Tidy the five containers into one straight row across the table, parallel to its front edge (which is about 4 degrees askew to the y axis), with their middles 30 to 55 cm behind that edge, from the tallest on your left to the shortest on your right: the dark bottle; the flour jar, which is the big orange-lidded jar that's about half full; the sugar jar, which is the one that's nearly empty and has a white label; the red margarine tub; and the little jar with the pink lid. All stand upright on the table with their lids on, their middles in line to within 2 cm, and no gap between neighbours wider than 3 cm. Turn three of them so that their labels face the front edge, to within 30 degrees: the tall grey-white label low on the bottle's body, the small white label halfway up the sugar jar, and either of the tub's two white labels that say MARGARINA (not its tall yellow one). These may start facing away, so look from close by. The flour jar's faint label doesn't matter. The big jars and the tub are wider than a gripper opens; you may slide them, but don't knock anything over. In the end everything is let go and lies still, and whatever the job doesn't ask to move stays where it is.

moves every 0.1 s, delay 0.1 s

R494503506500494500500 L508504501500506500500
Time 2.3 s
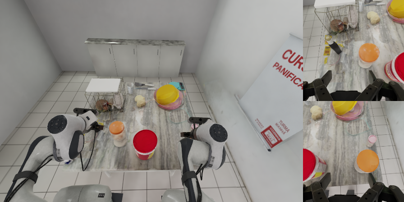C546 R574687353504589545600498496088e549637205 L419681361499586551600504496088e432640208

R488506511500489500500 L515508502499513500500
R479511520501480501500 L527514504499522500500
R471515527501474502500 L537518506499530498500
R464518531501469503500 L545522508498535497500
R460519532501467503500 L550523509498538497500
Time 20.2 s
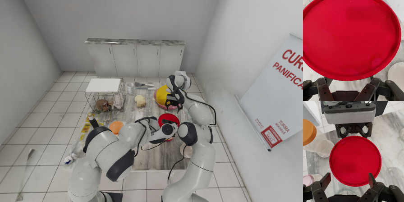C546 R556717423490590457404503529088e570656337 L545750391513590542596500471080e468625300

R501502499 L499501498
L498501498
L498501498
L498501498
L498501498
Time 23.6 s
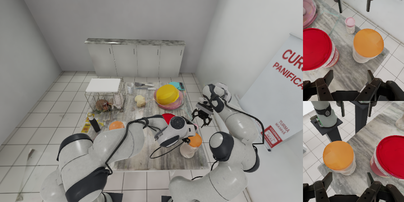C546 R602715389460583461431501572082e599635305 L567711362530592526567499426082e452614284

R515518464498517503500 L548531495498513503500
R508515477499513502500 L539528499499509503500
R503511485500510502500 L533524502499507502500
R498502496501506501500 L525515505499504501500
R495496502501504500500 L520508506
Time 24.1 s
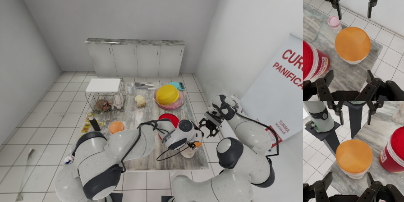C546 R610723375451580466444501583082e602631295 L578720358530593520554501416081e461618288

R494491506 L516504507
R493489508 L514503507
R494489508 L513504507
R494490508 L513504506
R496491507 L512504506
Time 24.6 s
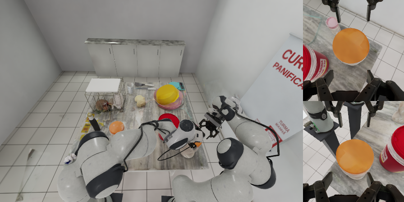C546 R610723374451580467445501584082e601630294 L580720358530593519553500415081e463619289

R497494505 L509504505
R498497504 L505503503
R498500503 L501501502
R499501502 L498498500
R499501502 L497497499
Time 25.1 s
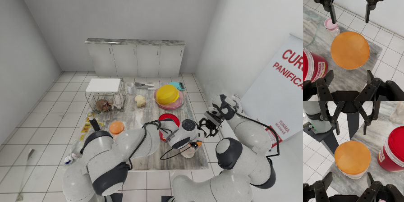C546 R609721376451581468446501584082e600629294 L583722360530594519554500416081e466621291

L497497499
L497498498
L497498498
L497498498
L497498498
L496498499
L496498499
L497499499
L497500499
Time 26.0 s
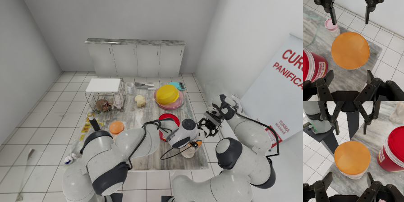C546 R609721376451581468446501584082e600629294 L583721360530594519554500416081e466621291

L497501499
L497502499
R502499501 L498501499
R502499501
hold
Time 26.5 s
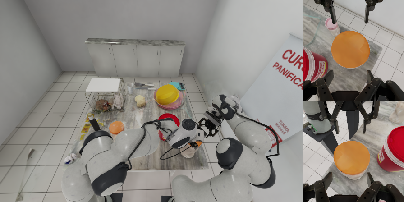C546 R609722376450581468446500584082e600630294 L582722359530594519554500416081e466621291

hold
hold
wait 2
R499513500 L500514501
R499526501 L499527503
R499540501 L500540503
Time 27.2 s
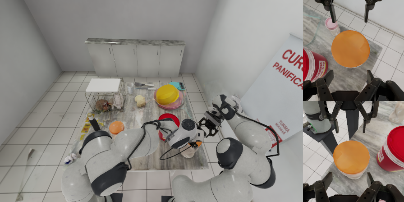C546 R609722377450581469447500585082e601630294 L582722359530594519554500416081e466621291

R500551499 L502550504
R502550495 L506549505
R502544493 L509545505
R500529492499498497493 L513530507501500499493
R499516490499498497493 L515517508501500499493
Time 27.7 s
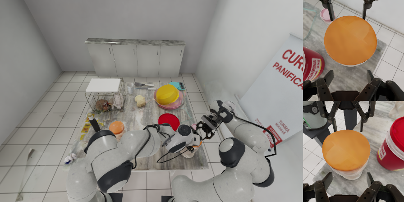C546 R607737378447579469448498585082e606635297 L580736359530594518554499416081e469623293

R499506490500498496488 L515506509501500499489
R500501489500498495494 L515500509501500500495
R499500489500498495495 L517499510
R497500487499498495500 L517502510
R495500485499498496500 L517504510
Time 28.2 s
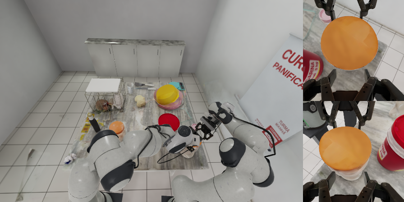C546 R606739378447579469448498585070e606636297 L582737360531593519554499416070e471624294

R494499484499498496500 L517506510
R493500484500499496500 L518506511
R492501484500499496500 L518505512
R489502481500499497500e489484486 L521504513
R485503479e488483485 L525504515
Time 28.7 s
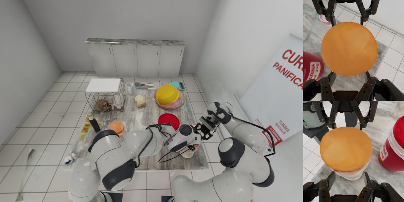C546 R605739377449580469447499585070e605634296 L583737361530594519554499416070e472625295

R486498479 L526499514
R486493479 L526494514
R486482480497498499500 L526482514
R486472481497498499500 L525471513502500497500
R487464481497499499500 L524461512502500497500
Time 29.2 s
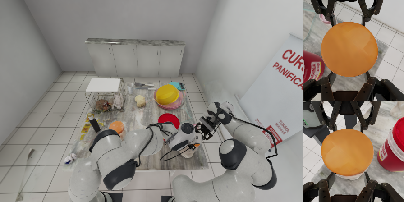C546 R605737377450582471447497585070e604632294 L583736362528595517554500416070e472625295

R486456480496499500500 L524453511502500497500
R485463480496499501500 L522459511502500497500
R483474480496499502500 L521468511502500496500
R482485481496499503500 L521480512502500496500
R482492481496499504500 L521487512502500496500
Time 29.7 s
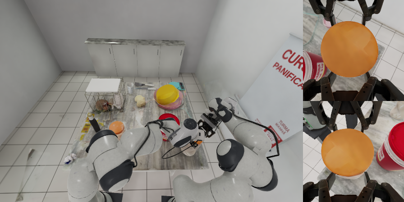C546 R606727376453584472447499585070e599628292 L584726362527595517554500416070e470624294

R482494481496499504500 L521490511502500496500
R482494481496499504500 L521490511502500496500
R482494481496499504500 L521490511502499496500
R482494481496499504500 L521490511502499496500
R474495479497501505500 L512490509503501497500
R465495476498503505500 L503489508504503497500
R452494473499506504500 L489488505505506497500
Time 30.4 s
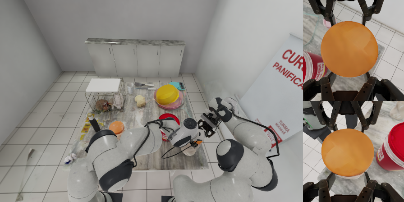C546 R605727376452583472447498585070e598627291 L584726362527595517553500415070e469623293

R441493469499508503500 L478486503505509496500
R446494469498506501500 L484484502505508494500
R444494467497507499500 L482482499504508493500
R442496466497508498500 L481481497504509492500
R440496467497509498500 L478481497504510492500
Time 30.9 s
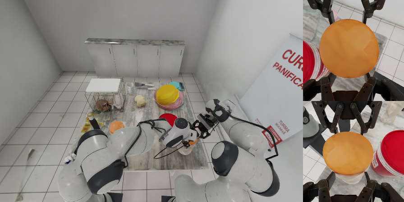C546 R593724374447582479456494590070e588620287 L570727362527595516545503411070e461619290

R437497467497510498500 L476480497504511492500
R436498468497510497500 L476478496503511492500
R437500470498510496500 L477477496503511492500
R438501473498510496500 L478477498503511491500
R438502475499511496500 L479477499504512491500
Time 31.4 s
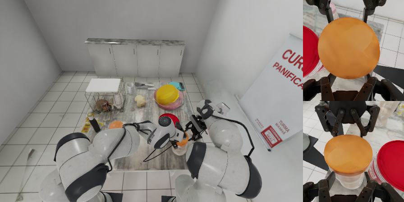C546 R575721369445582486469495595070e563613283 L552726360530595512532501405070e449613284

R439501477499511496500 L480477500504512492500
R438501481499511497500e412511475 L480476503504512492500
R438499484500511497500e421514469 L481476504504512492500
R438499486499512498500 L481476505504513492500
R437499491500513498500 L480476509503514493500
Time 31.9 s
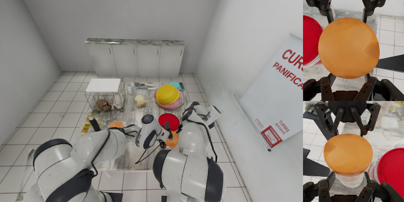C546 R558720365448585493482497598070e535614278 L534726360536593507518501402070e439611278

R437500494500514498500 L481476511503514493500
R439500497500514498500 L483476512502514493500
R441500502500515497500 L485476514502514493500
R443500506501515497500 L487477517501515493500
R445500510501515498500e463520466 L489477518501514493500
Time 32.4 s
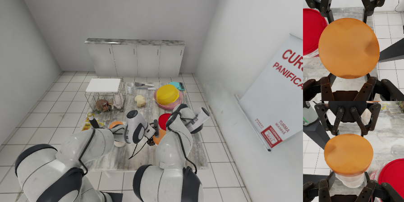C546 R540720366449586500497498600070e520619269 L515726365539592502502502400070e431610275

R447500515501515498500e470517470 L492478522500514493500
R450499521502516498500 L495477526499514493500
R453497525502516498500 L498477528499514494500
R456495531503516499500 L502480532498515495500
R458493536503516499500 L505485536498515496500
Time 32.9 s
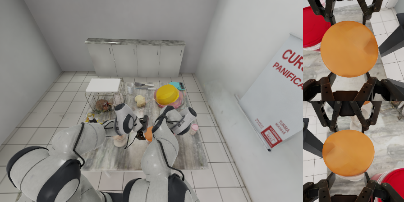C546 R525722371454588506513500599070e513623263 L500724374543590498486504401070e429611277

R460490540503515499500 L507490538497514496500
R462488545503515499500e491506505 L510494541496514497500
R464487549503514500500e493505511 L512495543496514497500
R466487552503514501500 L514496544496513497500
R469487555503513502500 L516496545496513497500
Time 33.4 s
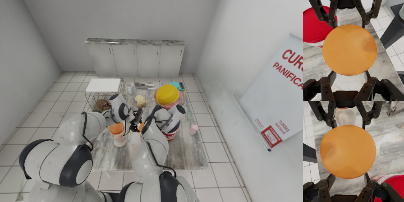C546 R515723381461591513528499596070e509625264 L490722388545589492471506404070e434612287

R471486557503513503500 L517496546495512497500
R472485558503512503500 L518496545495512497500
R473486560503512504500 L519497546495512497500
R475487559504511504500 L521499543495511497500
R477487555504511504500 L523500537495510497500
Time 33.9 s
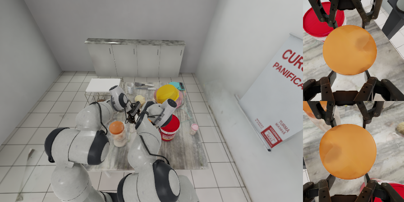C546 R508723395466593517540498592070e506627272 L484723406544589486460506409070e442618303

R480490549504509504500e502504527 L525503530495509498500
R482491543504508504500e502504523 L526505522494508498500
R483492537504507505500 L527505515494507498500
R484491533504506505500 L527505509494506497500
R485491528505505505500 L528505504495504497500
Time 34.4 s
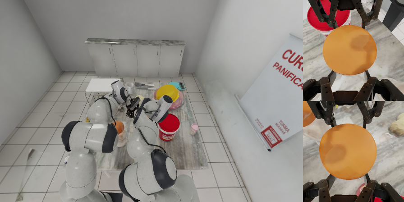C546 R505725406468593518546499589070e506629281 L482725418543589482453505412070e446625315

R486492525505504504500 L528505500495504497500
R486493523505504504500 L528506497495503497500
R487494521505504504500 L528505496495503497500
R487494520505503504500 L528506494495503497500
R487495519505503504500 L529506493495503497500
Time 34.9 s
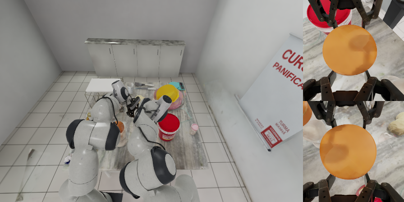C546 R504728408468593519548499588070e506630284 L482728421543589482451505413070e447628319

R488493519505503504500 L529504492495502497500
R488491519505503503500 L529502492495502497500
R489489519505502503500 L530500492495502497500
R489488519505502503500 L530499492495502497500
R489487519505502503500 L530499492495502497500
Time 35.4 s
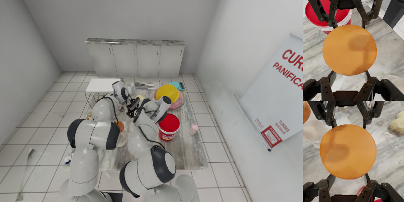C546 R504729409467593519548500588070e506631285 L482729421542589481451505413070e448629320

R489487519505502503500 L530499492495502497500
R489487518505502503500 L529499492495502497500
R489488518505502503500 L529499491495502497500
R491492519505502503500 L531502492495502497500
R493495520504502503500 L533505494494502498500
R495499522504502504500 L535509495494502498500
R496502523504502504500 L537511496494501498500
R495504522505502504500 L535513495494501498500
R494504522505501503500 L534513494494501498500
R492502521506501502500 L532511493495501497500
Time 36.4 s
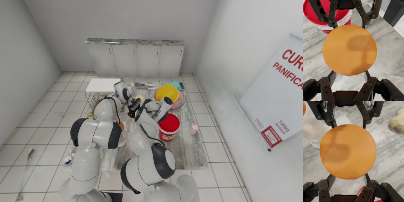C546 R506733409466592517549502587070e506631288 L483733422542589480450504413070e449631322

R491500521506501502500 L531509493495500497500
R490499521506501502500 L530508493495500497500
R490499520506501502500 L530508492496501497500
R491500520506501501500 L531508492496501497500
R492500520506501501500 L531509492496501497500
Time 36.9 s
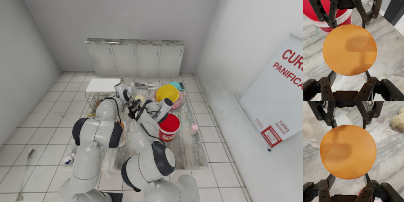C546 R506736410465592517549503587070e506632290 L483736423541589479450503413070e449633324

R492501519506501501500 L531509492496501497500
R492503519506501501500 L531511491496501497500
R495505516506502501500 L527512494496501497500
R499506513505502500500 L524513496496501497500
R500508511505502500510 L522513496496501498500
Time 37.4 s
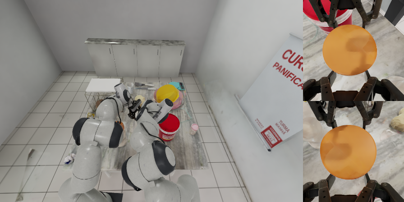C546 R506737410464591518549503587070e506632290 L483737423542588479451503413070e449633324

R502510510505501499510 L521514497496502498500
R507508506504501499510 L511511501495502499500
R513504503504501499500 L501509505495502499500
R518500500503501499500 L495509506495501500500
R523498496503500498500 L492508506496501501500
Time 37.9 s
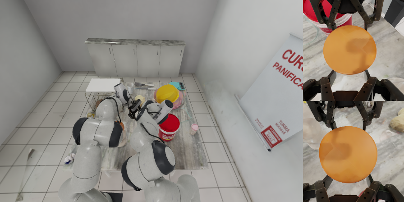C546 R505738410463591519550502587080e506632290 L484737423544587478450503413070e449634325

R524483496503500498500 L494508506497501501500
R522468496503500498500 L499507506
R518457495502499498500 L502507506
R515464493 L504507506
R513463493 L505507505
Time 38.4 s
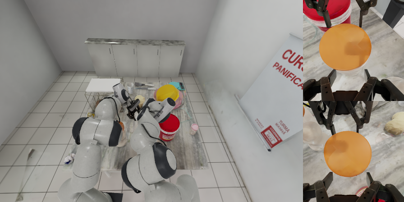C546 R508730411463590522550500586080e507630287 L482737422545586476450502413070e448634326

R513462493 L507507504
R514465494 L507506503
R515476494 L511505499
R516488493499501497500 L515505496
R519498491499501497500 L519505493
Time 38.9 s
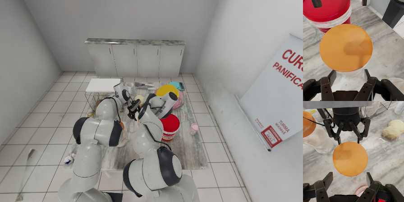C546 R507717411461589522550500587080e510627283 L484738422545586475449502414070e448635326

R521502489499501497500 L522505490
R522503488499501497500 L522505489499499503500
R522503487499500497500 L520505489499498503500
R521503488499500496500 L516505489499497503500
R519503489499499496500 L510505492500497503500
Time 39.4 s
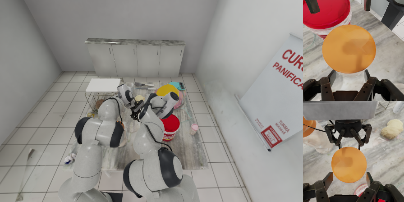C546 R509716411461589523551500586080e510627283 L491738420544586474447501415070e450635326

R518503489499499497500 L508504492500497502500
R518503489499499497500 L507503491500497502500
R519503489499499497500 L508502490499497502500
R520502489499499497500 L510502489499497502500
R519502489499499497500 L510502489499497502500
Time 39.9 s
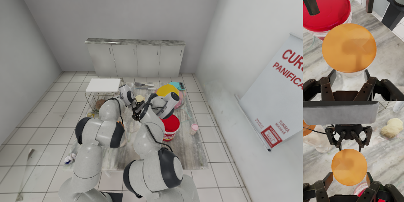C546 R510716410462590523551500586080e510626282 L493738419544586474447501415070e451634325

R518502489499499497500 L508502491500497502500
R516503490500498497500 L505502493500497502500
R516503490500498497500 L503502494500496502500
R516503490500498497500 L502502494500496502500
R516503491500498497500 L502502494500497502500
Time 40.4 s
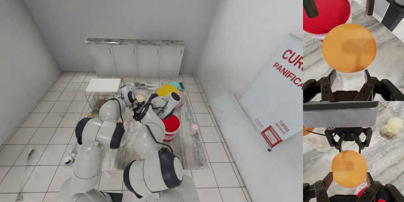C546 R511716409462590522551500586080e510626282 L495738418544586474447501415070e451634324

R514502492 L502501495500498502500
R509502495 L502501496
R504501497 L500500498
hold
L497500501
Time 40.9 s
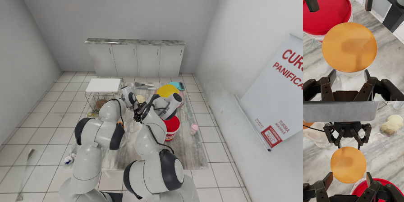C546 R515717407464591522550499587080e511626281 L496739416544586475450500414070e452633323

L497500502
L497500502
L497500502
L497500502
L498500501
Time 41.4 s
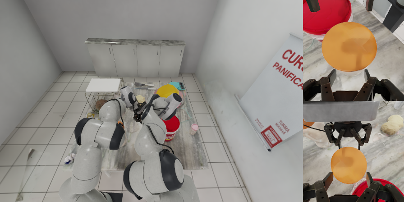C546 R515717407464591522550499587080e511626281 L496739416544586475450500413070e452632323

hold
hold
hold
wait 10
L496498502499500500507
L493495504499500500507
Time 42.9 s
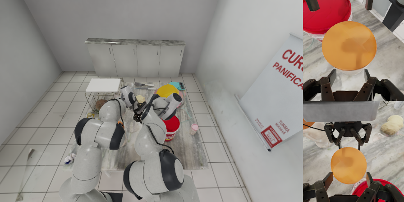C546 R515717407464591522550499587080e511626281 L496739417543587475449500414070e452632323

L491494506499500500511
L491494507
R500497501 L494483505
R500494501 L496471504
R499491500 L497454502
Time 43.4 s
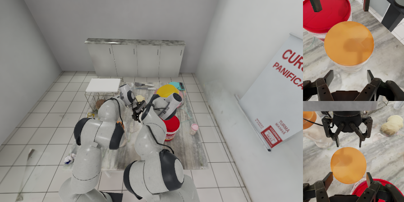C546 R515716407464591522550499587080e511626281 L493735418542587474449500414081e451632322

R497488498 L496439500500498499500
R489488494499498500500 L485438496500496499500
R481489490499496501500 L474443493500494499500
R468492485499493501500 L455462486499491499500
R458495480500490501500 L442478481499488499500
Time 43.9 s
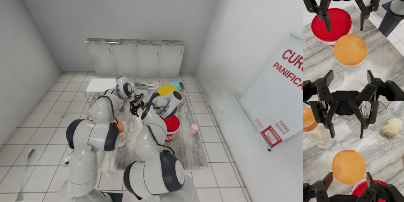C546 R513713407463590522547499588080e511625280 L489715418543587476451500413081e446627317

R449498478500488502500 L432493473499486499500
R444499476500486502500 L428501467499485498500
R441500476501485503500 L428503464500484498500
R439500477501484503500 L429503462501484498500
R434501479501483504500e506495491 L431502460502484498500
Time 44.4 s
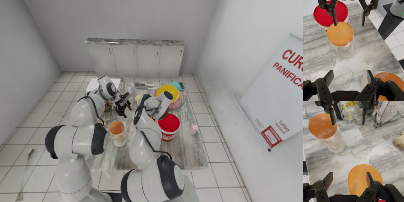C546 R495712400459590516534499594080e510625274 L462711411546587482466498406081e437619307

R429501481501483505500e506495496 L433502460502484498500
R427505483501483506500 L438505460502484498500
R428508484501484506500 L442509462502485499500
R435513487501486505500 L452515467502487499500
R443517491502488505500 L461519471502488499500
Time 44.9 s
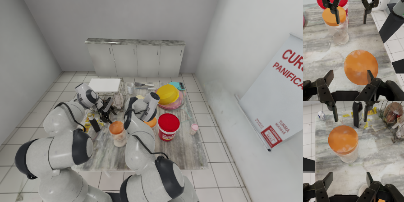C546 R471714391455589506515501599080e510625272 L435713398549587490485497401081e428614293

R457516497502491505500 L474519479503491499500
R468515501502494505500 L482517484503494500500
R481509504502497504500 L492511490503497500500
R489504506502498504500 L498505495503499500500
R492502506503499503500 L501501498503500500500
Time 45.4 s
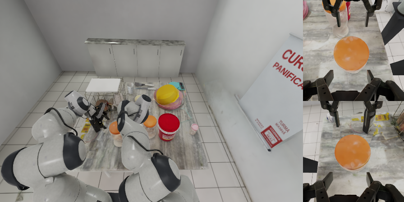C546 R459719388453588500505502600080e508626274 L425719391550586495496497400081e424612288

R493501505503500503500 L501499499503500500500
R492502504502500503500 L501499499503500500500
R492502504502500503500 L501499499503500500500
R495503503 L501499498503500500500
R498503503 L502499497
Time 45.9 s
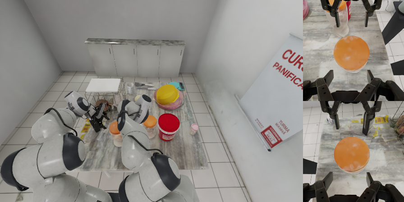C546 R457718389450587501504501600080e508627275 L425719391550587496496498400081e424612287

R500503502 L502500498
R501503501 L501500498
R501503501
R502503500
R502502500 L498501502
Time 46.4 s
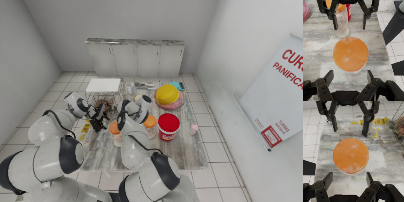C546 R456718389449586502504500600080e508627275 L426719390550587498496500400081e424612285

R502502500 L499501502
R501502500 L499501502
L499501502
L499501502
L499501502
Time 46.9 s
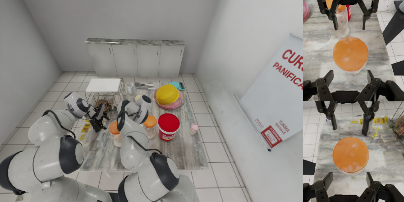C546 R457719389450587502504500600080e507627275 L426719390550587498496500400081e424612285

L499501502
L499501502
L499501502
L499501502
L499501502
L499501502
L499501502
R500513500 L499515502
R499527500 L498529502
R499542500 L499542502
R500552501 L501551501
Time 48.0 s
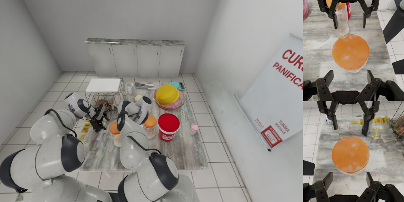C546 R456722389449586502504500600080e506628275 L425722391549587497495500400081e424612287

R501542501 L504541500
R500536502 L506534499
R497529502 L507527499501499497500
R492518502500500499495 L511516499502498497494
R489511501500499500495 L512509498502498497494
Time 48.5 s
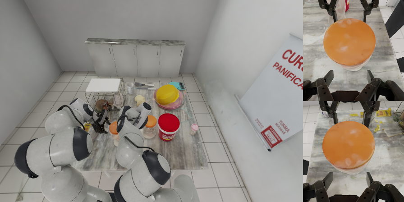C546 R457737389450587502505500600080e502632278 L424737391548588495494498400081e427614296

R488503502500499500490 L513501497502498497489
R487497503501499500494 L513497497502498497494
R487496504501499500495 L513496497502498497495
R486496503 L514496497501498497500
R485497502 L515495496501497497500
